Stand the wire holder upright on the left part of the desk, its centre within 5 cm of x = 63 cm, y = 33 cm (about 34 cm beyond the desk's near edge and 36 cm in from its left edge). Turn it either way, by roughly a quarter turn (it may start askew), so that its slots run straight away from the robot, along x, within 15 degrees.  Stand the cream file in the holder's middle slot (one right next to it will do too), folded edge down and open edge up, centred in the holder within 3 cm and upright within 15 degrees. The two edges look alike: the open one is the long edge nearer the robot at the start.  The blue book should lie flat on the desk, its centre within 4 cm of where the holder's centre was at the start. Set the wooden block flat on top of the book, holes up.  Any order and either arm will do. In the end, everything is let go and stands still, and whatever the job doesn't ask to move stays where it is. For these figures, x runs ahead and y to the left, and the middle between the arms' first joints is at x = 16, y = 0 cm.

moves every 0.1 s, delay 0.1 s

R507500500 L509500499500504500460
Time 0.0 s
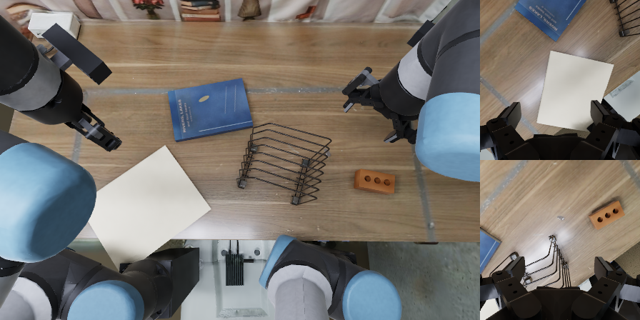C575 R558614299500600500575500433085 L433611295500600501576501435085

R515500501 L519501499500507500460
R526500501 L543502497500516500460
R535500501 L563503496500524500490
R534500501 L584504494500532500460
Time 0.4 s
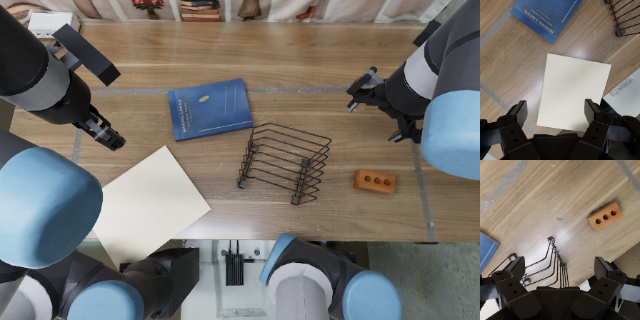C575 R561614299500600500575500434085 L438610295500600501572501431063

R531501501 L598505492499537501470
R523501501 L606506491499540501482
R517501501 L611506491499542501482
R511501500 L613506491499543501495
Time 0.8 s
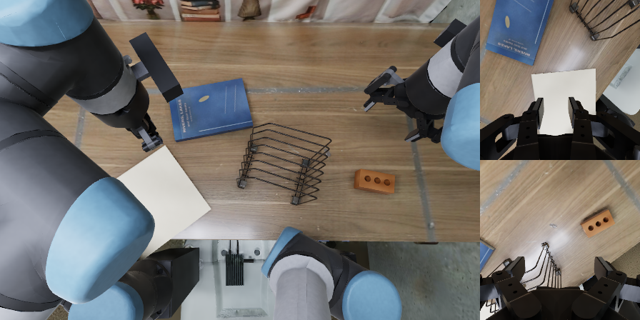C575 R569614300500600500575500434085 L460611294500600501550501413029

R507500500 L615506491500544500500
R504500500 L615506490500544500500
R502500500 L616506490500544500500
L614508490500544500500
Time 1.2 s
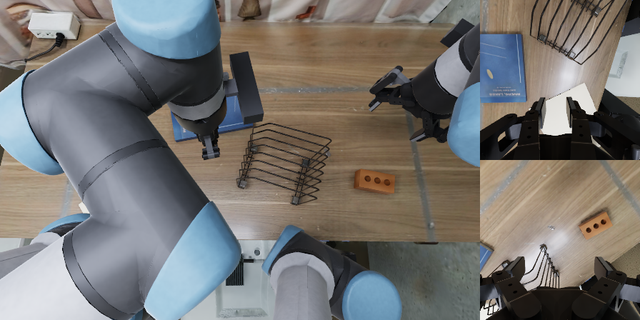C575 R571614300500600500575500434085 L487613292500600501516500401027

L612511490499544501500
L593523492499536501500
L575535493499528501500
L550538495500518500500
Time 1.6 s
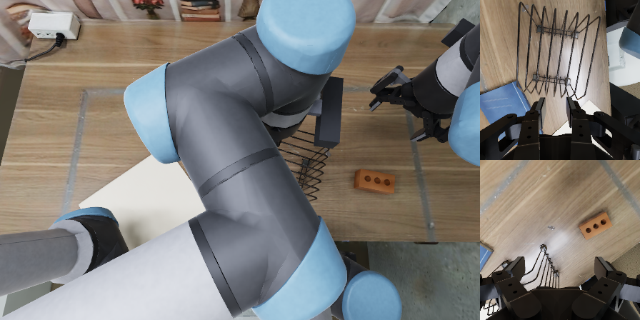C575 R571614300500600500575500433085 L516616290500600500478500403027

L531537496500511500500
L517529497500506500500
L508523498
L503516499
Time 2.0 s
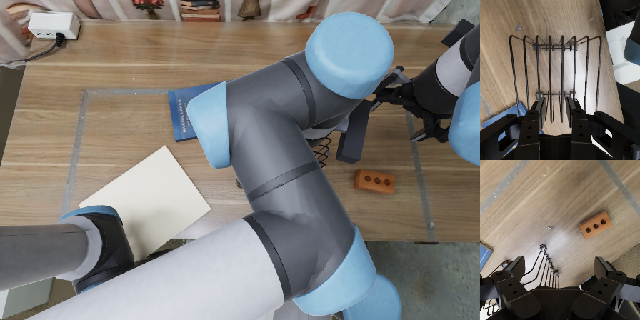C575 R571614300500600500575500433085 L523623289500600500470500405027

L501510499
L500507499
L499505499
L499504499
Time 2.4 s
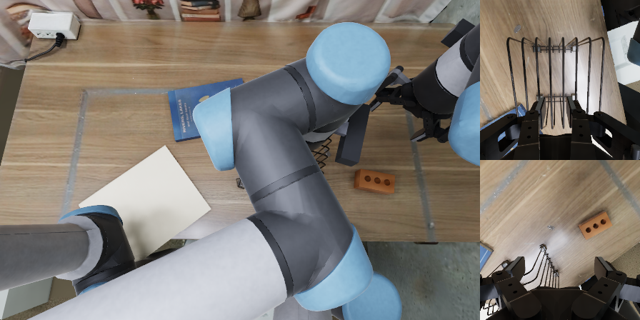C575 R571614300500600500575500433085 L524625289500600500469500405027

L499503499
L499503499
L499502499
hold
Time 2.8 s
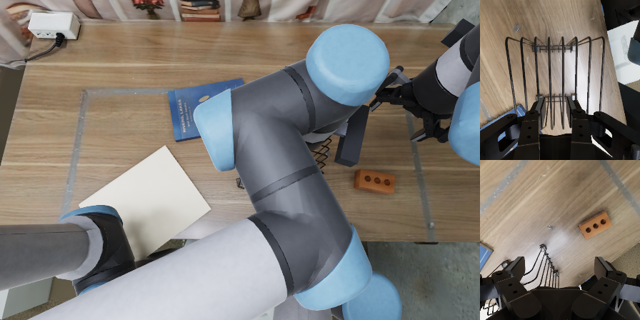C575 R571614300500600500575500433085 L523626289500600500469500405027

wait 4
L501506500
L501514499
L501519499
L501522499
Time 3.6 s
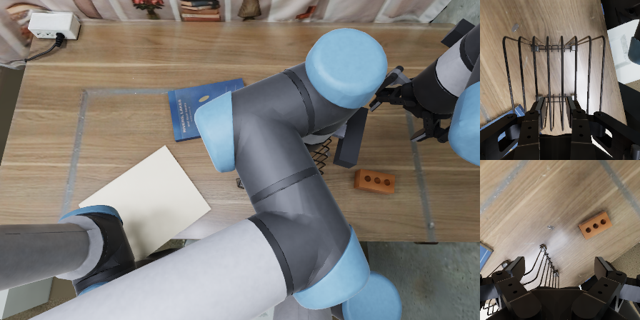C575 R571614300500600500575500433085 L523628289500600500468500405027

L501519500
L500516500
L500511500
L500507500
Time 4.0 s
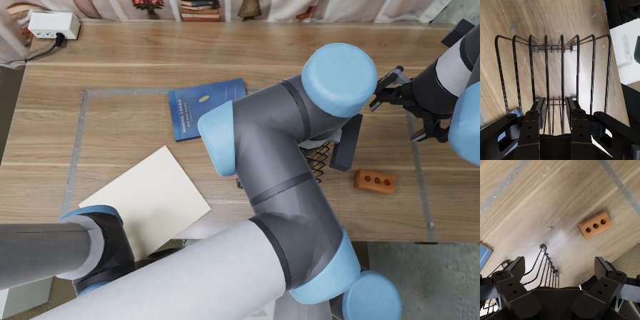C575 R571614300500600500575500433085 L524632289500600500468500405027

L500504500
hold
hold
hold
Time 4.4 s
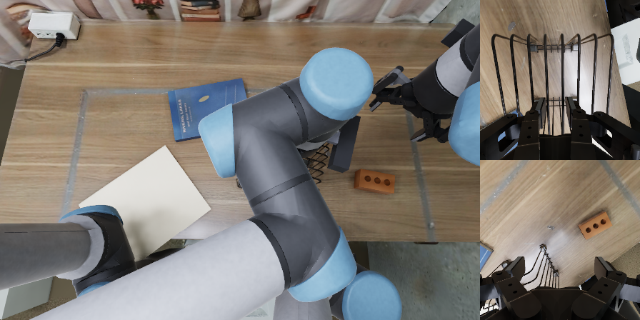C575 R571614300500600500575500433085 L523634289500600500468500405027

hold
hold
L500499500500499500473
L500499500500499500473
L500499500500500500473
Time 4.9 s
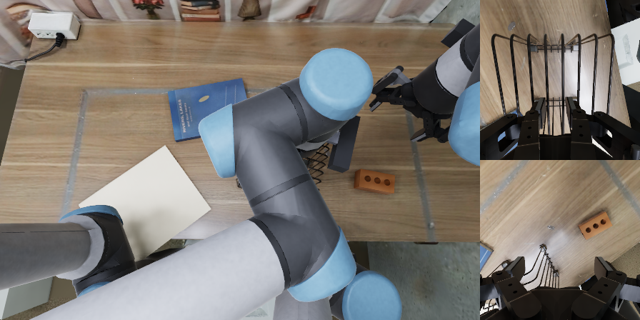C575 R571614300500600500575500433085 L523634289500600500469500405026

hold
L500490500500500500478
L500481500500500500478
L498469502500494500478
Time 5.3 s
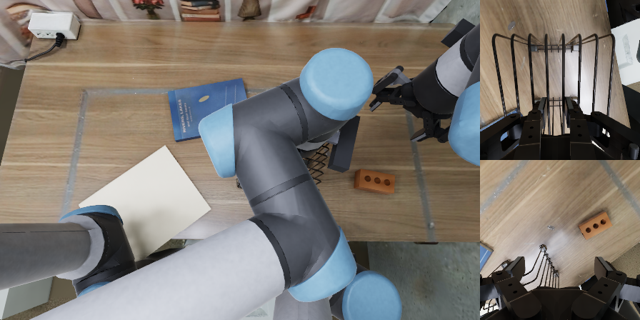C575 R571614300500600500575500433085 L523634289500600500469500405022

L495459503500488500490
L475465510500479499490
L456473517500472499490
L433483526500465499490
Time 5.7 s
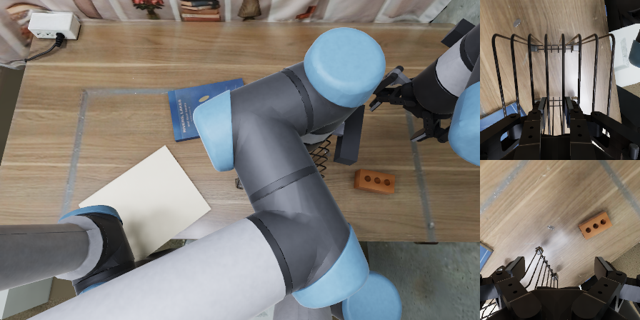C575 R571614300500600500575500433085 L520625290499600500480499402022

L416490532501459499490
L404495536501455500490
L397497538501452500490
L393498539500451500490
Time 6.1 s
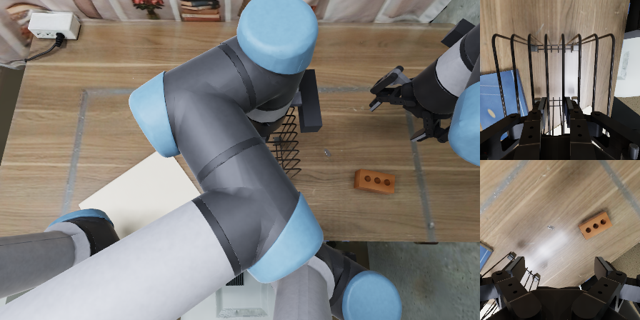C575 R571614300500600500575500433085 L503623297500600500509500400022

L391499539500451500490
L391499539500451500490
L390499539500451500490
L390499539500450500490
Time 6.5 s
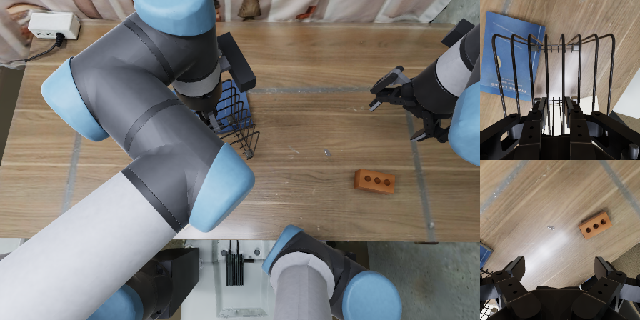C575 R571614300500600500575500433085 L478623307499600499548500412022

L390499539501450500490
L391499539501450500490
L391499539501450500490
L391499540501450500490
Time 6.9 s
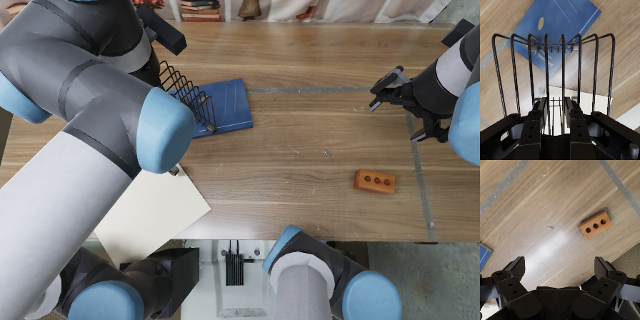C575 R571614300500600500575500433085 L449623317499600499583500444022

L391499540501451500490
L397499538501453500490
L404500536501456500490
L425512528501466500490
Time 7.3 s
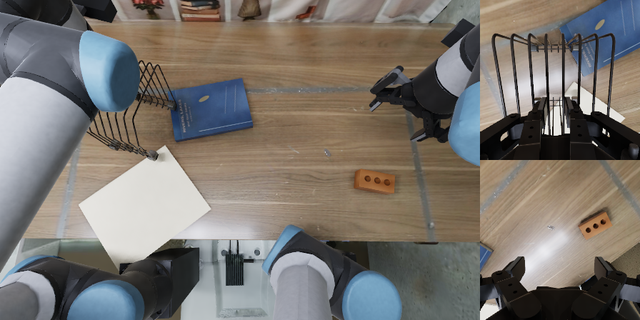C575 R571614300500600500575500433085 L427624326500600499597500476022

L445524521501476500490
L465529513501485500490
L480531508501492500490
L489525504500496500490
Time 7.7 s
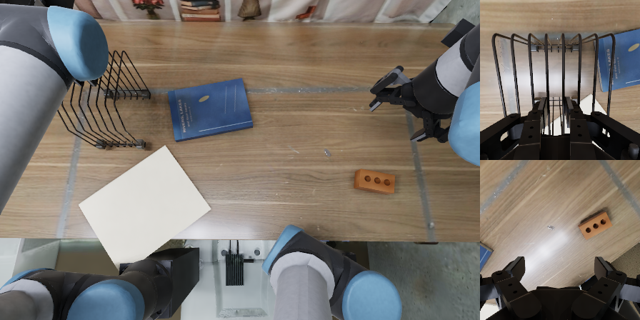C575 R571614300500600500575500433085 L412628331500600500600500499022

L494520502
L497513501
L498508500
L498504500
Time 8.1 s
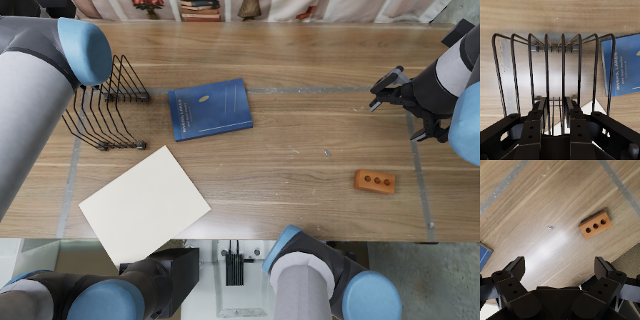C575 R571614300500600500575500433085 L410633332500600499600500502022

L499502500
hold
hold
hold
L499500500501500500514
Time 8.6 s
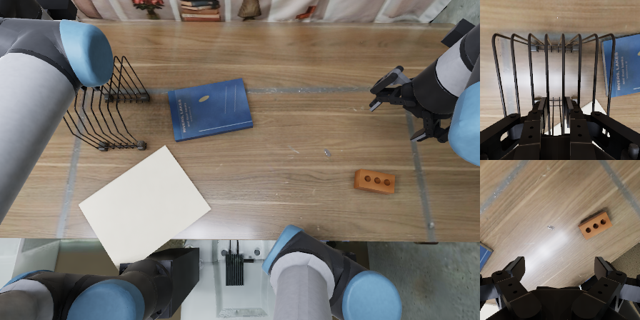C575 R571614300500600500575500433085 L410634332500600499600500502022

L499500500501500500506
L499490500500500500506
L500481500500500500506
L499470494502498492500
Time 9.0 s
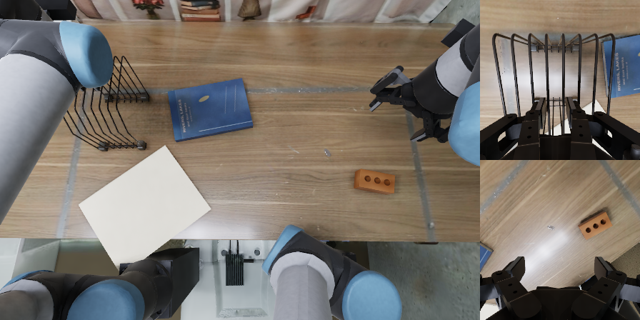C575 R571614300500600500575500433085 L410634332500600500600500502027

L499461489504496484500
L496462464505495474500
L493464442505494467500
L490475420504494464500
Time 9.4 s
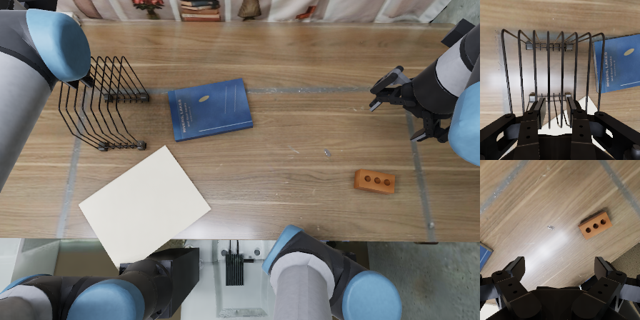C575 R571614300500600500575500433085 L409626329511599502599489505028

L488486406504495463500
L488501398504494464500
L488513396505493465500
L487525397507491466500
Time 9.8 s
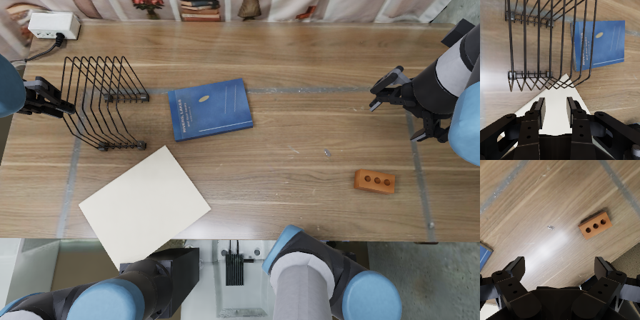C575 R571614300500600500575500433085 L406623308540591506591459509028

L486534399508488466500
L484544404510485468500
L483551407511482469500
L481557412512478471500
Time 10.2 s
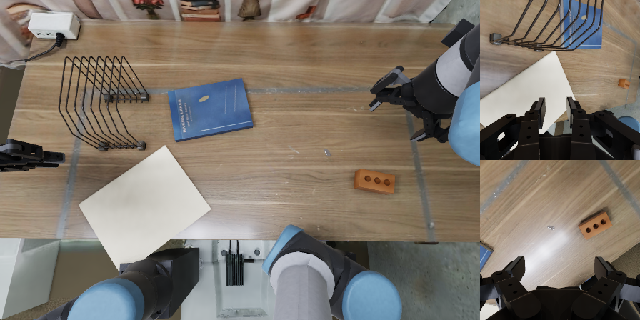C575 R571614300500600500575500433085 L402631283563576515575435513028

L480562415513475472500
L480566418513472473500
L480568420514471475500
L483570421514469476500
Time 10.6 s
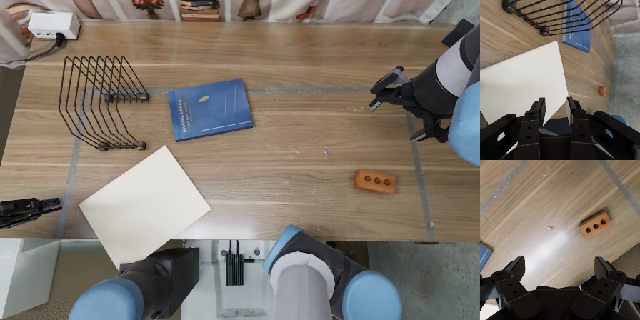C575 R571614300500600500575500433085 L396646262574557535554418519028

L486572422515468477500
L493574423516468477500
L499576424517467477500
L507574431520467476500
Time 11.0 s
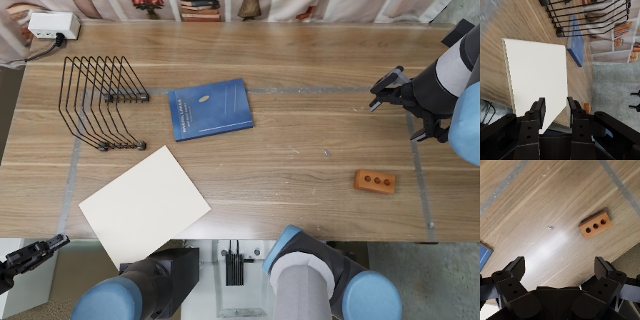C575 R571614300500600500575500433085 L392663243571537560532407520028

L513572437522467476500
L514555454521471479500
L513540469519475482500
L522524494514482488500
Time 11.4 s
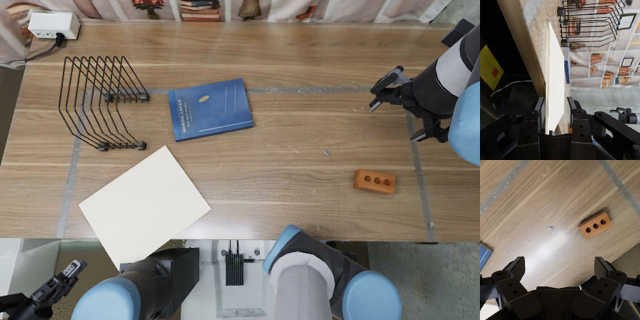C575 R571614300500600500575500433085 L393680228557513581509401509028

L530513513509489492500
L537506527505494496500
L542503535502497497500
L537501533
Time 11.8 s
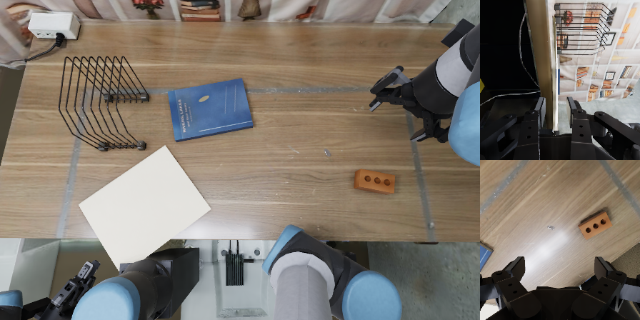C575 R571614300500600500575500433085 L400684229548501588501400500028

L532500528
L523500520
L516500514
L510500509
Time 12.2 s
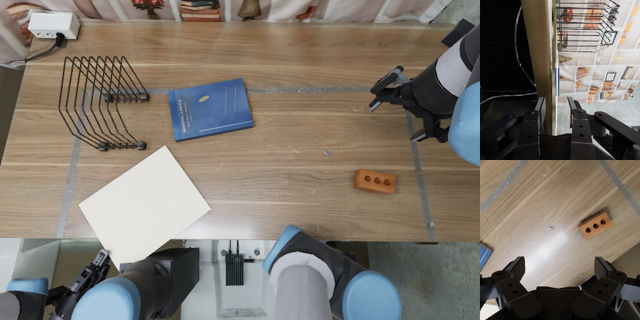C575 R571614300500600500575500433085 L408685236547500588500400500028

L506500505
L503500503
L502500502
hold
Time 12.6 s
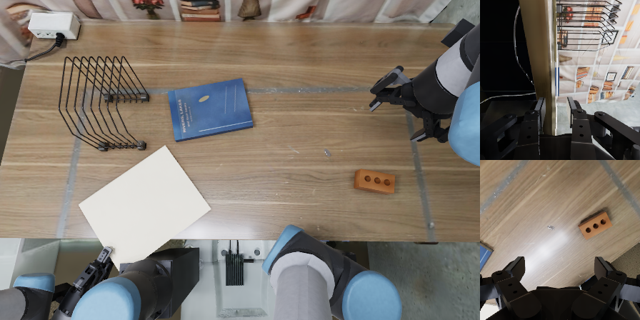C575 R571614300500600500575500433085 L410685237547500588500400500028

hold
hold
hold
hold
